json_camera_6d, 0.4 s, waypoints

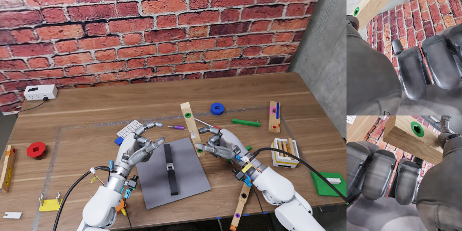R 76 83 774, -100 7 -4, 7 60 -79, 25, tips -56 -148 230, -54 -181 230, -26 -147 132, -5 -150 127, 11 -158 120. L -35 58 726, 97 -24 -5, -10 -56 83, 57, tips -80 135 218, -79 203 218, -34 149 119, -14 153 120, 4 157 115. Camera 873, 0 -65 -76
{"right": {"position": [0.076, 0.083, 0.774], "rotation": [0.026, 0.794, 0.608, 0.075, 0.605, -0.793], "gripper": 0.025, "thumb": [-0.056, -0.148, 0.230], "index": [-0.054, -0.181, 0.230], "middle": [-0.026, -0.147, 0.132], "ring": [-0.005, -0.150, 0.127], "little": [0.011, -0.158, 0.120]}, "left": {"position": [-0.035, 0.058, 0.726], "rotation": [0.221, 0.796, 0.563, -0.096, -0.557, 0.825], "gripper": 0.057, "thumb": [-0.080, 0.135, 0.218], "index": [-0.079, 0.203, 0.218], "middle": [-0.034, 0.149, 0.119], "ring": [-0.014, 0.153, 0.120], "little": [0.004, 0.157, 0.115]}}

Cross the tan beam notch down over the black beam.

{"right": {"position": [0.112, 0.084, 0.817], "rotation": [0.435, 0.649, 0.625, 0.063, 0.670, -0.740], "gripper": 0.000, "thumb": [-0.056, -0.148, 0.230], "index": [-0.054, -0.180, 0.230], "middle": [-0.026, -0.147, 0.132], "ring": [-0.005, -0.150, 0.127], "little": [0.011, -0.158, 0.120]}, "left": {"position": [-0.035, 0.058, 0.726], "rotation": [0.221, 0.797, 0.562, -0.097, -0.555, 0.826], "gripper": 0.060, "thumb": [-0.080, 0.136, 0.218], "index": [-0.079, 0.202, 0.218], "middle": [-0.034, 0.149, 0.120], "ring": [-0.014, 0.153, 0.120], "little": [0.004, 0.157, 0.115]}}
